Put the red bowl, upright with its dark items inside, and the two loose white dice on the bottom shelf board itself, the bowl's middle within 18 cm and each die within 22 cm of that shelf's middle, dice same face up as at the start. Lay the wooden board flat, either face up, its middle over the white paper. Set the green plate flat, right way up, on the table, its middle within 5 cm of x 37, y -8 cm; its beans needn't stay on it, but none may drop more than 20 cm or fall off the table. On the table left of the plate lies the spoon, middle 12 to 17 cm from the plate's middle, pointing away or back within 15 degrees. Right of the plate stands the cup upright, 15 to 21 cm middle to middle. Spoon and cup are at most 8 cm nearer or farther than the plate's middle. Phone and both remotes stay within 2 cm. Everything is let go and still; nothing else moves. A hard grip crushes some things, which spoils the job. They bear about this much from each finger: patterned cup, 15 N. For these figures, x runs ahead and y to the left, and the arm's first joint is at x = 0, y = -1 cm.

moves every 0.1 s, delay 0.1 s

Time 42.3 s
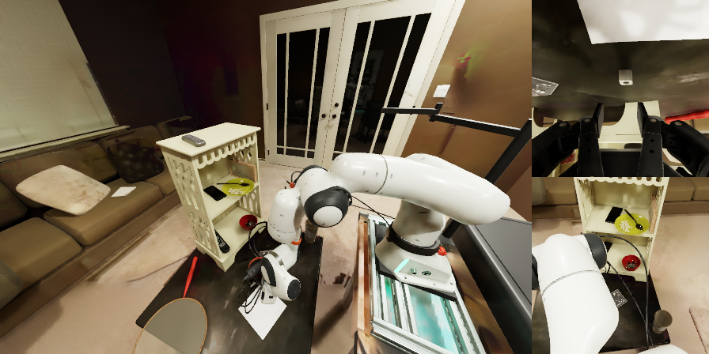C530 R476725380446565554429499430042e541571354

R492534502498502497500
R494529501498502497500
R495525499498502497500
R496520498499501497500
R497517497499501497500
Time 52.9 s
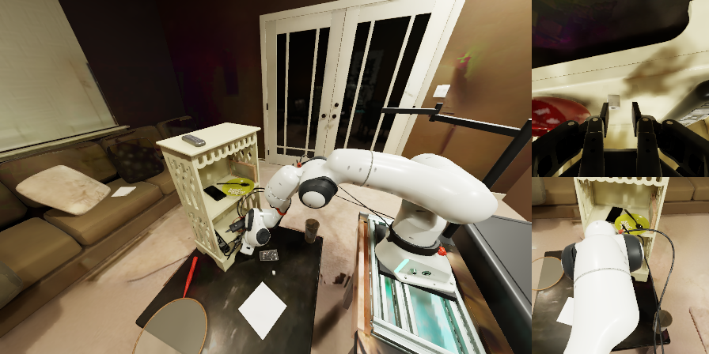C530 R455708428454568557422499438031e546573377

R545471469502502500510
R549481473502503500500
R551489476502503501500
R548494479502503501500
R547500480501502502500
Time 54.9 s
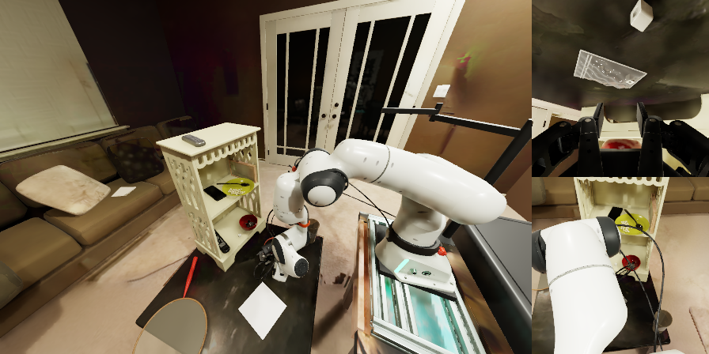C530 R501719404463568563415503448042e541560363

R507498492500499503500
R507499491500499503500
R507499491500499504500
R507499492500499504500
R506498493501499504500
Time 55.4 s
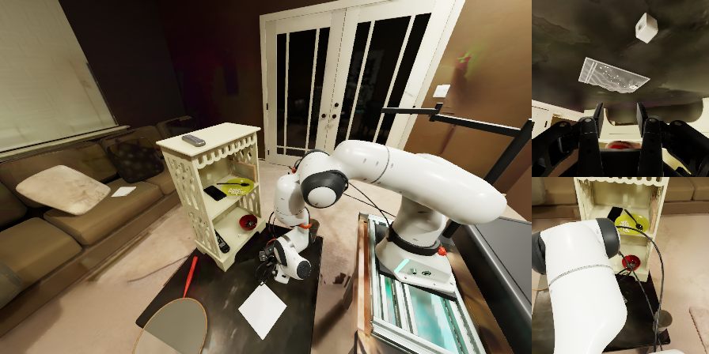C530 R504721403464569563414503448042e541561362

R503496494501498504500
R501495494500498503500
R500494494500498503500
R500494495500498503500
R500494495500498503500
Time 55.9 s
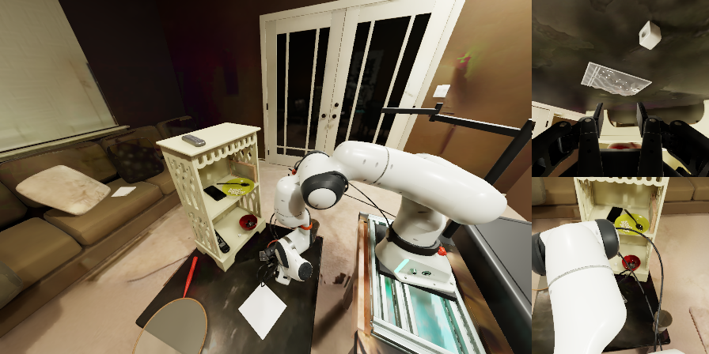C530 R505722402464568564414503448042e541562362

R500494495500498503500
R499494497
R499494498
R499494500
R499496501
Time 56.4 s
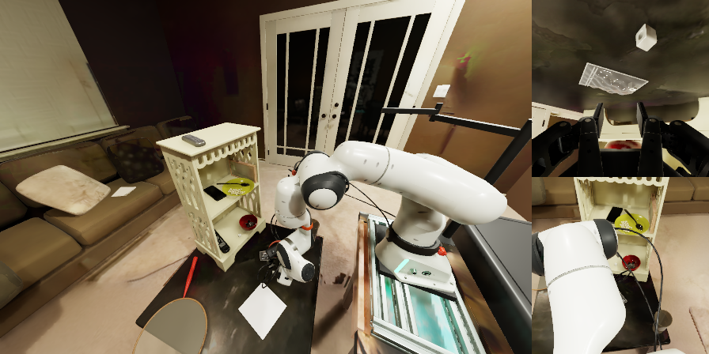C530 R505721401461567563415500447042e541561361

R500498501
hold
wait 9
R500503497500504500500
R501505493500507500500
R502509486500514500500
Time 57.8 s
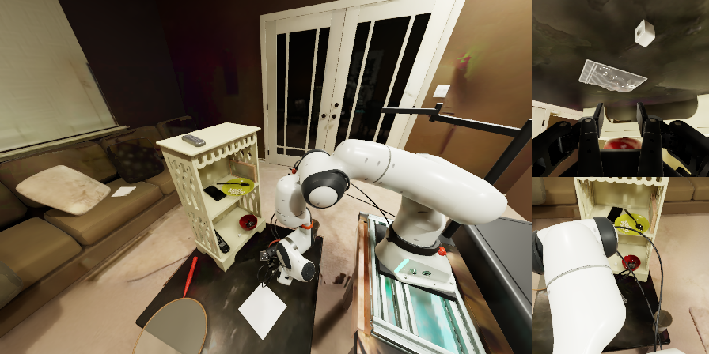C530 R505720400461567563415500447042e541560361

R502513479500519500500
R502518474501523499500
R503521471501525498500
R503525474501524498500
R503529478500523498500
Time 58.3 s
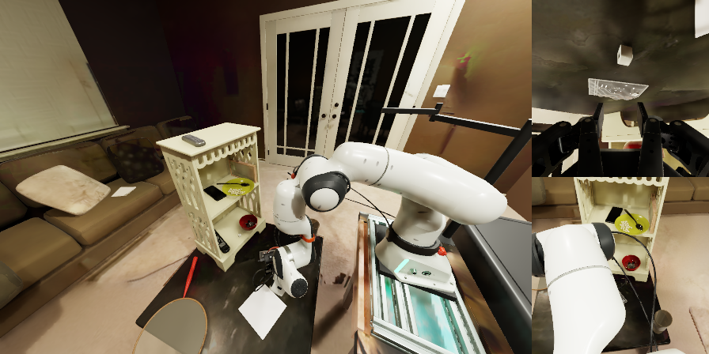C530 R506722392477567571405498470042e541563359

R503531486500518498500
R502533492500515497500
R502531498500510497500
R501529501500507497500
R501524502500504497500
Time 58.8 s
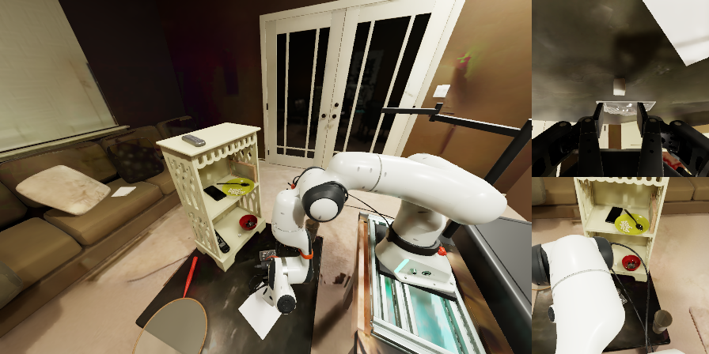C530 R506730387490567574401498488042e541572358

R501520501500503497500
R501515499500503498500
R500510498499503498500
R500508497499502498500
R501506497499502497500e501506496
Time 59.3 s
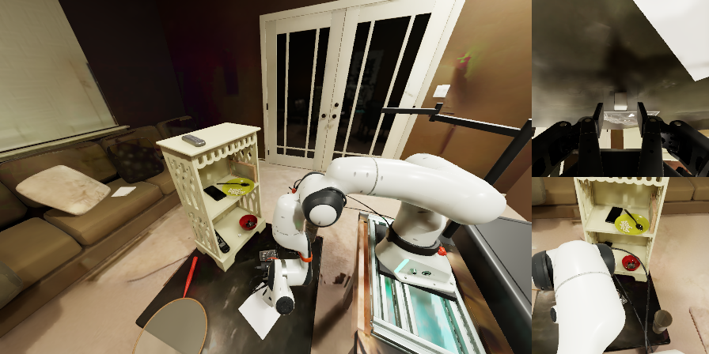C530 R506734389491566574401498489042e542577359

R501506497499502497460
R501506497499502497460
R500506496499501498461
R499505496499500499471
R499504496499500500481
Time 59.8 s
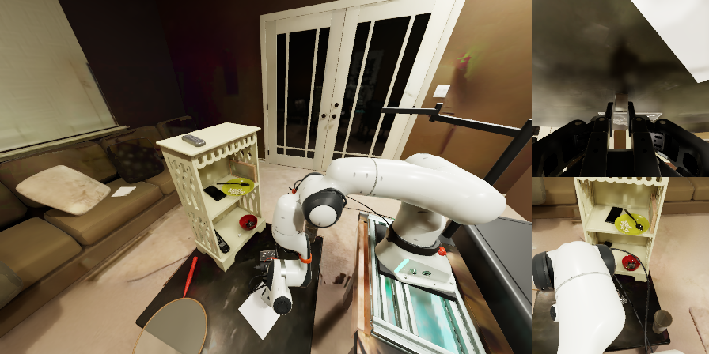C530 R507735389494567574400500492016e542578359

R499503496499500500486
R500503497499499500486
R500503498500499500486
R501503498
R501503498
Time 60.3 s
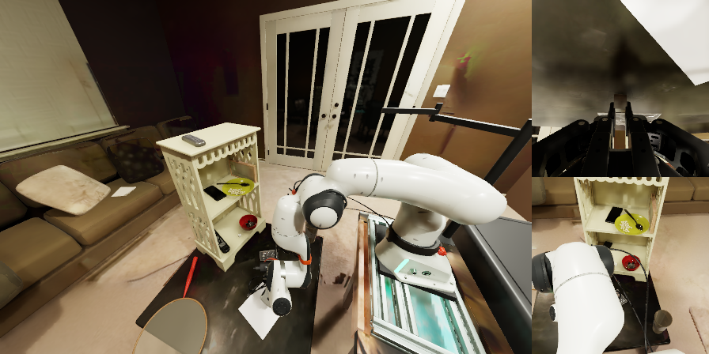C530 R507735388494566575400501492013e542579358

R501503498
R501503498
R501500498
R501496498
R501488498
R501481498
R501473499
R502466500
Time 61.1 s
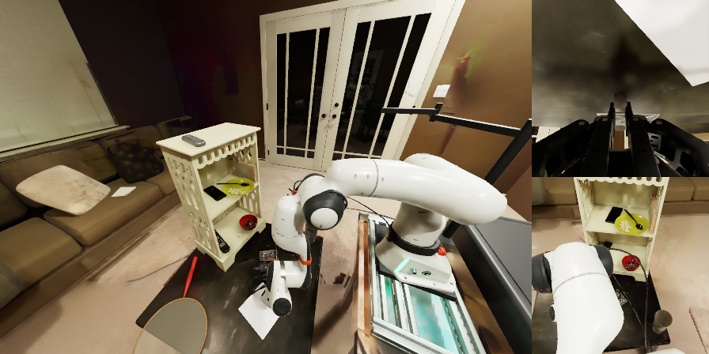C530 R506735387494567574400500491013e542578357

R503462503
R504462504
R505468505
R507473505
R507478505
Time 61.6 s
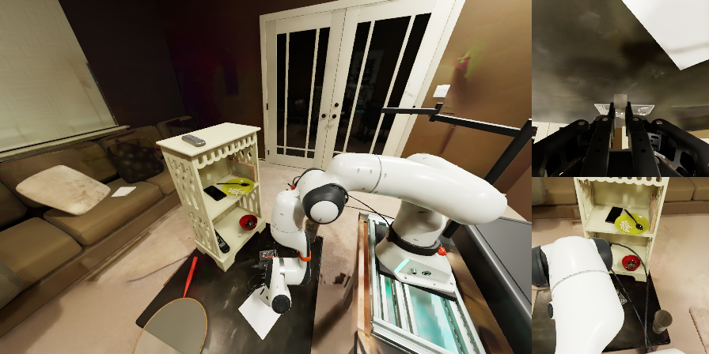C530 R505729387493568573400500490013e541573357

R507480505
R506481505
R505481505
R505482505
R506486505
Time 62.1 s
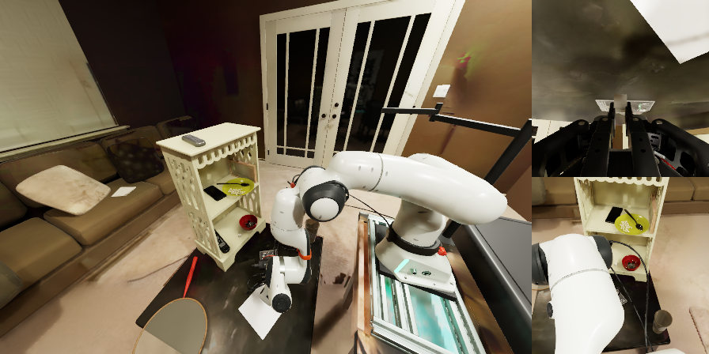C530 R505727387493568573400500490013e541570357

R507491505
R506497504
R504501502
R501503501
R499503500
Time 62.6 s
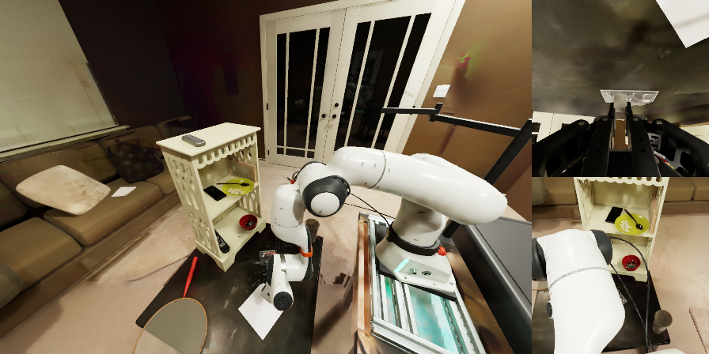C530 R507723388494567574400500491013e541567358

R498503500
R498503499
R498503499
R497503499
R497503499
R497503499
R498503499
R499503500
R500503500
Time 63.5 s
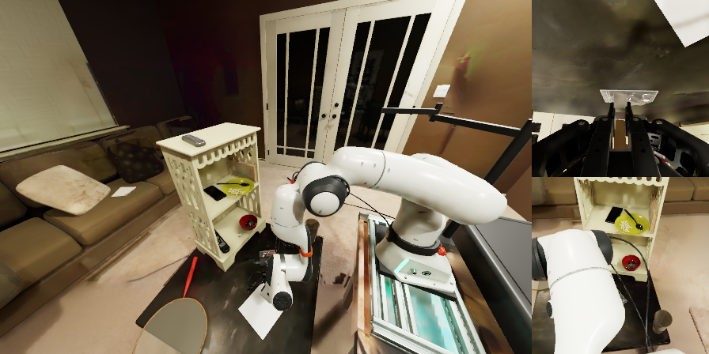C530 R507724388494567574400500492013e541567358

R500502500
hold
hold
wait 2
R492496505500497500490
R484493510500494500490
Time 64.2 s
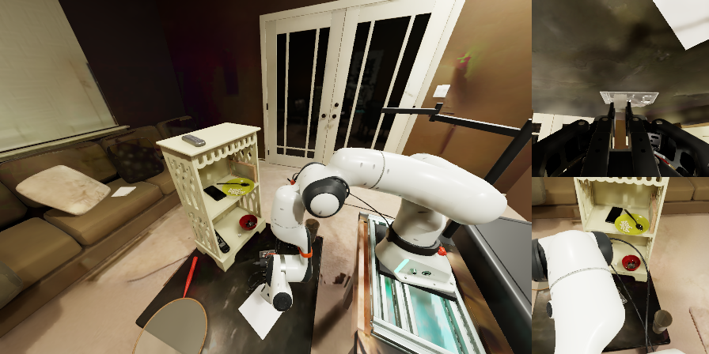C530 R507724388494567574400500492013e541568358

R473487517499490500490
R465483522499487500490
R466482522498487500490
R464480522498486500490
R463480521497485500490
